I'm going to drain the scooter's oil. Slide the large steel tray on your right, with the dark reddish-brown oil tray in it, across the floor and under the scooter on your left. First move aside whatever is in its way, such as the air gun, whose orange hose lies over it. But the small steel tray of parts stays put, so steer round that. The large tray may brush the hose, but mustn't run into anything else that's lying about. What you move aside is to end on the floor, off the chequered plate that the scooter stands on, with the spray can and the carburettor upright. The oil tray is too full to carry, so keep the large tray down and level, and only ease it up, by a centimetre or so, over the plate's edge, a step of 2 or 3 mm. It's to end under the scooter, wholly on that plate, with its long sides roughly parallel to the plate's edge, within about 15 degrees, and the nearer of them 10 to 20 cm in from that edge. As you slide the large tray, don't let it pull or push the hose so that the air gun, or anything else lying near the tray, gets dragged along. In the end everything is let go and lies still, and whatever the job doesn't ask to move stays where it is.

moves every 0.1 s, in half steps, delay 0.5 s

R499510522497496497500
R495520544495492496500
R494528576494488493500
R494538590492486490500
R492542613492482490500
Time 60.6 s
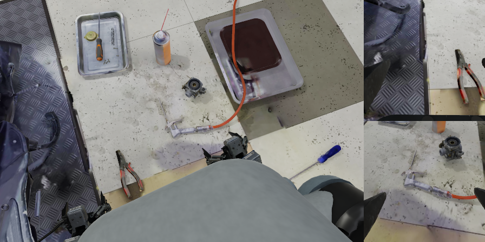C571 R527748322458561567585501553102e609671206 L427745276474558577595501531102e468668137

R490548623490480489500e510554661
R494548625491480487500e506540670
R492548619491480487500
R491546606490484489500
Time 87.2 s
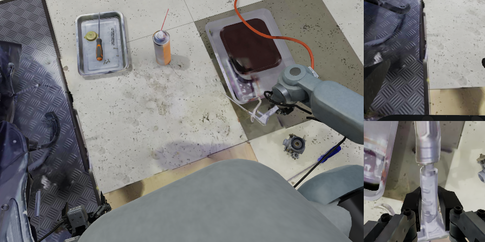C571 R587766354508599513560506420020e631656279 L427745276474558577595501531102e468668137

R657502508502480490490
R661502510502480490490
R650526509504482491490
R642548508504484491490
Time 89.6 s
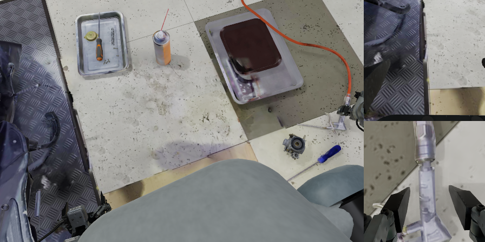C571 R663800361512595528592500460049e627664280 L427745276474558577595501531102e468668137

R487422474498496499500
R474410466498492499500
R431424482501484494489
R391446494500476491489
R353482510499474493491
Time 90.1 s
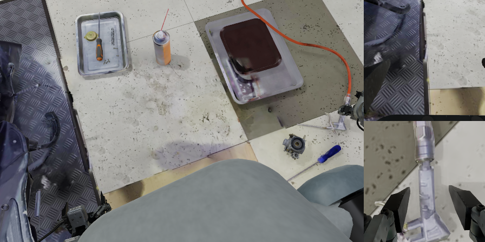C571 R663796361513595529591500460049e629659280 L427745276474558577595501531102e468668137

R354502526500474491500
R344510539502476495500
R348506545503478493500
R349504545505478494500
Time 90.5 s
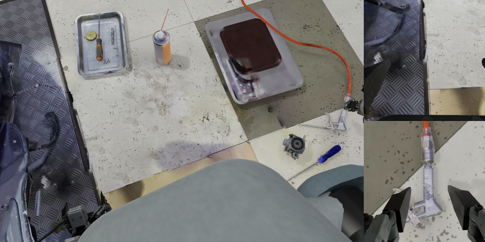C571 R657779359515594531594496465043e638640278 L427745276474558577595501531102e468668137

R349504545505476494500
R354504545503476493500e453588511
R351504546503478493500
R354502545503478493500
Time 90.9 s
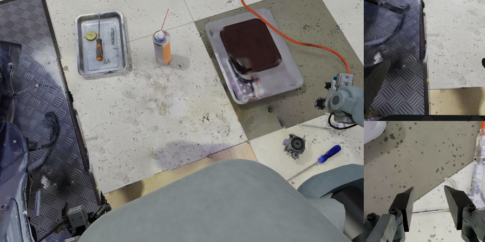C571 R630779364518592534598488482038e636644279 L427745276474558577595501531102e468668137

R354502545504478491500
R361502544504478491500
R367506540503478493500e430542556
R386504538503482493500e436526559
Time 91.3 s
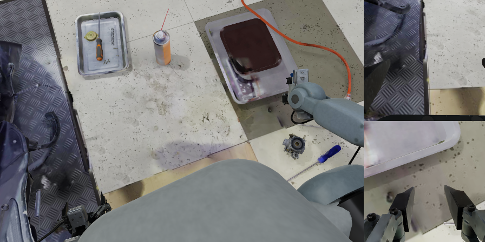C571 R602780372518590539598481498038e628660281 L427745276474558577595501531102e468668137

R397502537502482490500
R412504530502484492500
R422504526503488493500
R443504520501490494500e459498543
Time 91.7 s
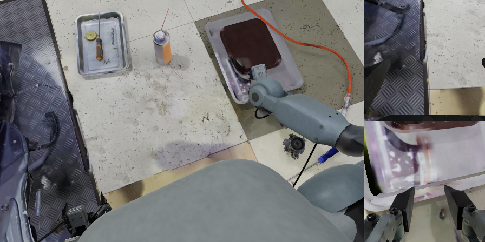C571 R573781381518588544596474513038e615675287 L427745276474558577595501531102e468668137

R447504515500492496500e468488547
R478498514502496495500
R491500505
hold
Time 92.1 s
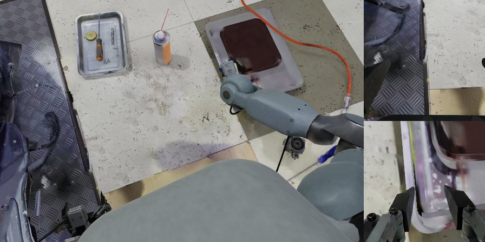C571 R553781388517586548592468524038e603680296 L427745276474558577595501531102e468668137

hold
hold
hold
R504518511
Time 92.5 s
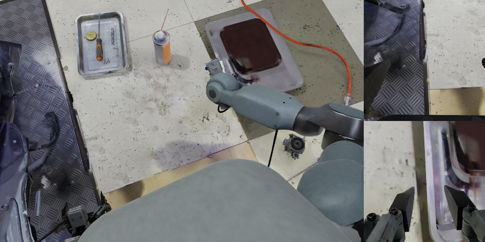C571 R544781390517585549590466528038e596680302 L427745276474558577595501531102e468668137

R506536520
R513550530
R517554534e467496529
R520550533e466492531
R520542533
R513534524
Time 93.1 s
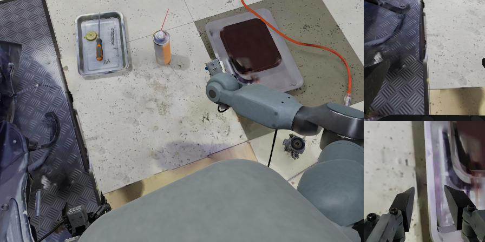C571 R544785392517585549590466528038e594680304 L427745276474558577595501531102e468668137

R513528519
R509516513500500500462
R506506505500500500462
R502500501500500500474
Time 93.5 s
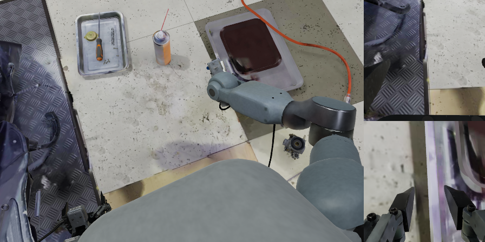C571 R546795398517585549590466528038e588680308 L427745276474558577595501531102e468668137

R498500499500500500488e500492509
R498500499500500500488e500492509
R498500499500498500488
hold
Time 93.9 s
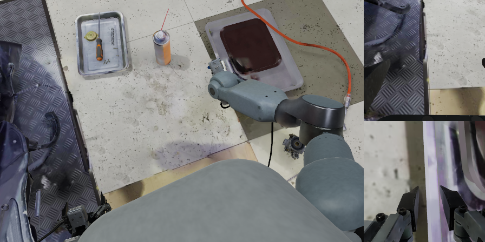C571 R548799401517585549590466528019e584681309 L427745276474558577595501531102e468668137

hold
R498496499
R498490499
R491488491
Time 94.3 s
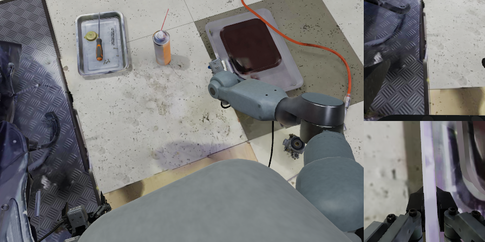C571 R548799401518585549590466527012e584680310 L427745276474558577595501531102e468668137

R483488484
R474494470
R466498463e507498499
R457498450e508500497
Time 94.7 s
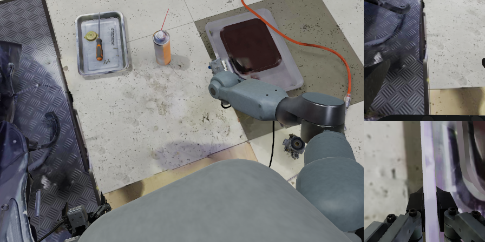C571 R548798401517585549590466528012e584680310 L427745276474558577595501531102e468668137

R451494444
R442494434
R436496423
R430498417498496504490
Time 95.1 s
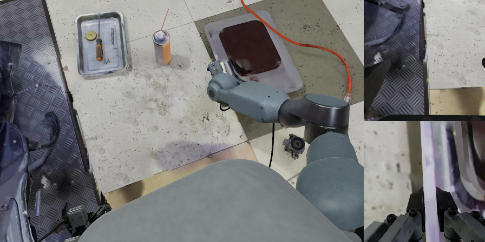C571 R547797397518585549590465527012e586680309 L427745276474558577595501531102e468668137

R428498417498496504490
R430496417
R429496415
R432496414498496504490
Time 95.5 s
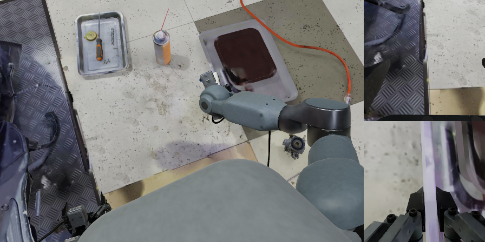C571 R540796386519585549589464527012e587681307 L427745276474558577595501531102e468668137

R432496414498496504490
R434496415
R434496415
R434496415500496504490
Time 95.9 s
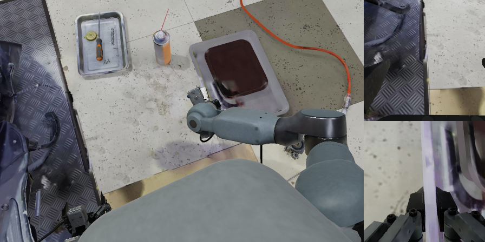C571 R529796370519585549589464528012e586685303 L427745276474558577595501531102e468668137

R435494415
R436494414
R434494415
R435496415499496502490e463532450
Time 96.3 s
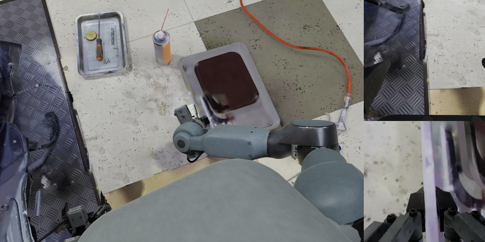C571 R518795354518585549589464529012e582690298 L427745276474558577595501531102e468668137

R436496414e462532443
R439496413
R442496416
R448496426
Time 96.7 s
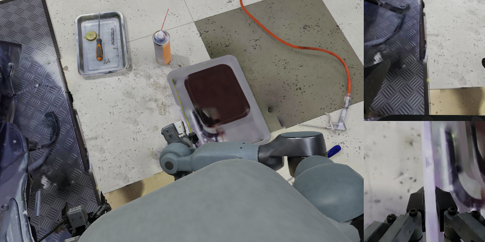C571 R506795336517585550589465530012e576696291 L427745276474558577595501531102e468668137

R454498433
R460498444499498502490e472516454
R465498451e479514455
R474500460
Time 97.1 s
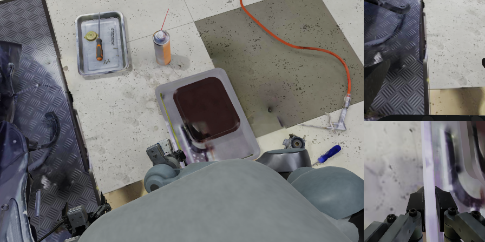C571 R496794322516585550588465531012e569700283 L427745276474558577595501531102e468668137

R479498469
R486502483499498502526
R492508490499498502526
R497506497500500500522e498504486
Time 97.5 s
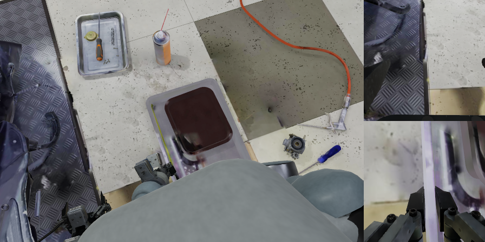C571 R488793311515585551588465531012e563703276 L427745276474558577595501531102e468668137

R503504499501500498507e500504487
R502504495
R503504497
R502502496
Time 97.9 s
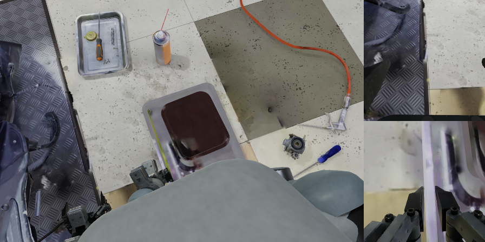C571 R485794306514585550588466532023e560704272 L427745276474558577595501531102e468668137

hold
hold
hold
hold
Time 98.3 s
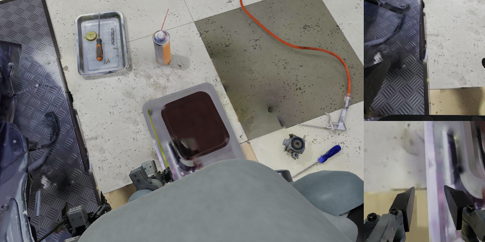C571 R485794306514585551588466532037e560705271 L427745276474558577595501531102e468668137

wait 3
R500472500497494501500 L493512515497500501460
R500446500497486501500 L487524529496500500460
R513424515495470502500 L479534545496498500460
R528416526492456503500 L476542553493498501474e456560548
R562444557494448504540e641438586 L473546558493498501486e448560555
R583478573493442506540 L474544561493500501494
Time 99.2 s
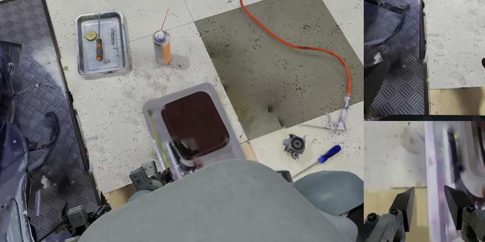C571 R485794306514585550588465533037e562704272 L427746277474559577595501531096e467670138

R608496582495442502537 L475546559493500501500
R607496584494442499518 L473546558493498501500
R606498581494442499507e599342596 L474548556493498501500
R610498586494444499500e579344573 L473546558493498501500e456540568
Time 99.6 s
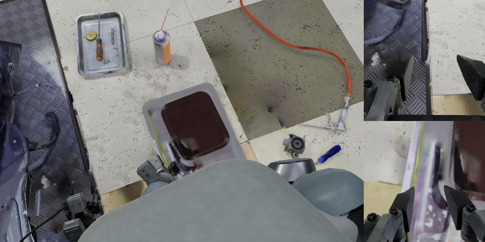C571 R491782310502588548577468556042e578698280 L423753285473562573595503532050e463679145

R614502587495442498500 L472546557490498502500e450536567
R615504590495444498500 L473546558490500502500
R612506587495450498500 L478546558493500501500
R609506585496454498500 L474548556493498501500
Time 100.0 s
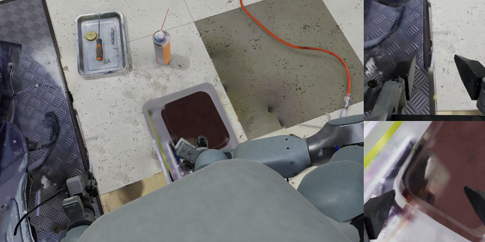C571 R513782326479591537542475587084e607671300 L417764298472566569594505533046e456691160

R596506575496458498500 L476548553491498500500e463520571
R587506569497464497500 L477544551491500500500e458514569
R570504558499472497500 L479534541492502503500
R558502551498476499500 L483528532
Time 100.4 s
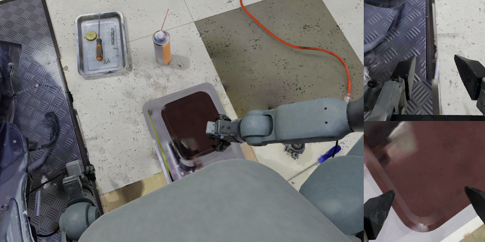C571 R531782339467592521506480598084e618650308 L412771308471570566594508533046e449697172

R531500528498486499500 L494516517
R514500517e502506496 L499506506e490500508
Re503506493 Le490498502
hold
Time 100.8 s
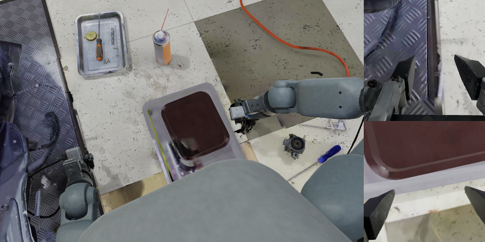C571 R548784351463593507476483596084e619643310 L408780318470573561594510533046e444701185

hold
hold
R495520502
R486540502
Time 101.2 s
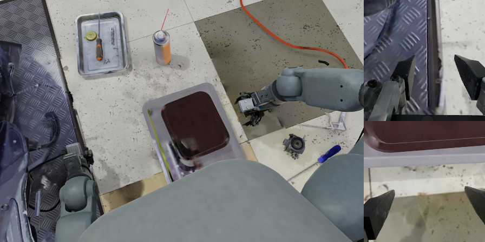C571 R553784356463593503468484593084e618643311 L407783321470574560594511533046e442702190

R479552502
R482556501
R486550502
R488542501
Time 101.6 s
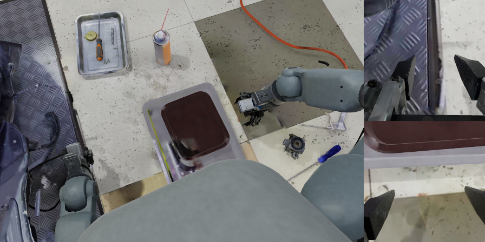C571 R553784356463593503468484593084e618645311 L406783321470574560594511533046e442702190

R478522501
R463508499
R443498489
R430494481
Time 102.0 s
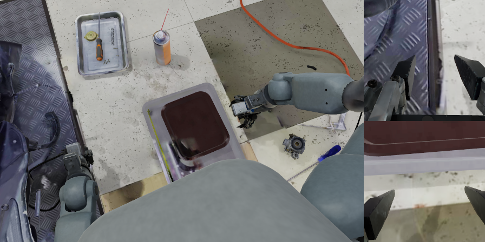C571 R549794357463593503468484593084e612652313 L406783321470574560594511533046e442702190

R412492471499500506500e488520497
R386492461498498510500e481528498
R377490457497496512500
R384490456498496510500
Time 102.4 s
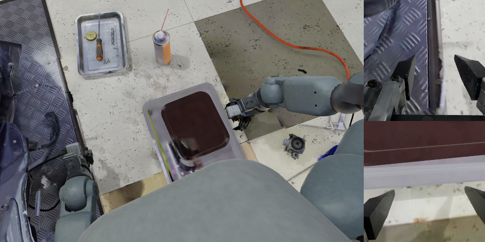C571 R545799357464593503468484594084e608656314 L406783321470574560594511533046e442702190

R392492457497498507500
R388492456497498507500
R384490456498498510500
R387488455498496510500
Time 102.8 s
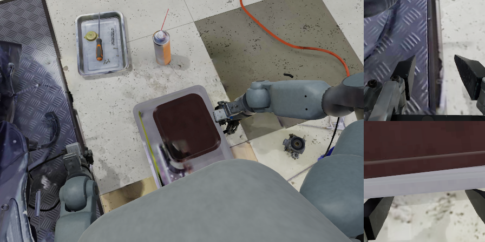C571 R532799353464593504469484594085e605659314 L406783321470574560594511533046e442702190

R391490455497496507500
R392490457497498507500e461538493
R394488458496498509500e462538491
R400488459496498509500
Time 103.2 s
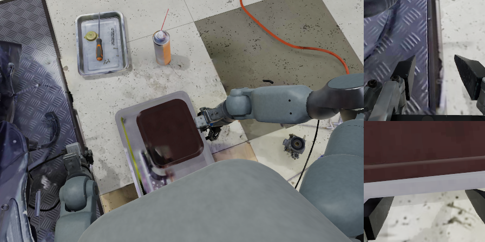C571 R515800347463593504470484594085e599664315 L406783321470574560594511533046e442702190

R416490466498498508500
R428492474499500506500
R444492479498500505500
R452492480498498505500
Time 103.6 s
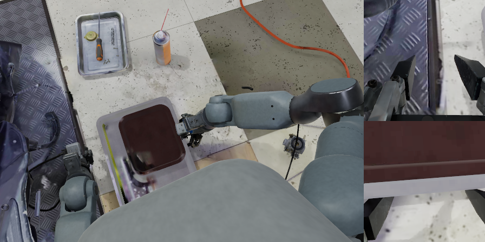C571 R497800340461592503470484594085e591670316 L406783321470574560594511533046e442702190

R466492487498498505500
R477492492
R482490492
R482490492
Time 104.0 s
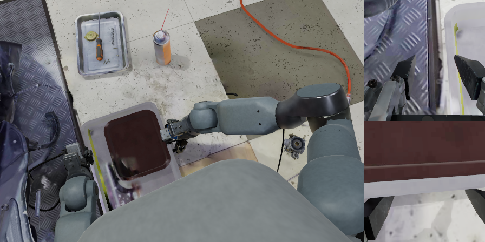C571 R485799335458591502470484594085e585674315 L406783321470574560594511533046e442702190

R482490492
R482490492
R482490492
R484492493
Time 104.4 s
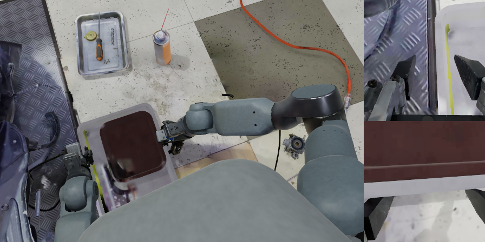C571 R482799334458591501470485594085e583675315 L406783321470574560594511533046e442702190

R487494494
R489494495
R489494495
R489496495
R491496496
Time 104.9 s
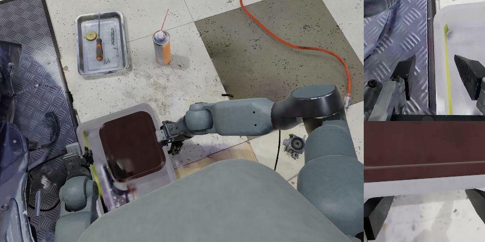C571 R481799333457590501470485594085e583675315 L406783321470574560594511533046e442702190

R491494496
R491496496
R491496496
R491496496
R491496496
R491496496
R493496497
R495496498
R496498498
R496498498
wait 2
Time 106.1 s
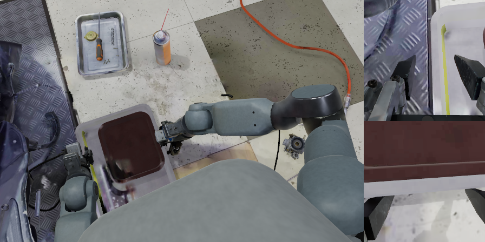C571 R480799333456590501470485594085e583675315 L406783321470574560594511533046e442702190

hold
L500524500
L500548500500498500500
L503564497
L505564498e489502524
L502552496e485500519
L500540496
L501524498498500499460
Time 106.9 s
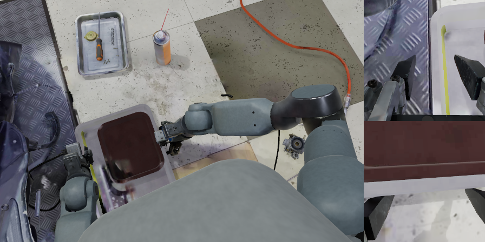C571 R480799333456590500470485594085e583675315 L406785322469573561593511534046e441702191

L504512502498500499460
L503502503500500500466
L498500499500500500475e490498502
L498500499500500500475e490498502
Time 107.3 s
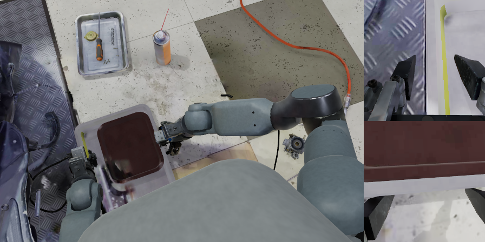C571 R480798333456590500470485594085e583675315 L406796321469574560593511534046e441703194

L500500500499500502475
hold
hold
R499500502 L498486499
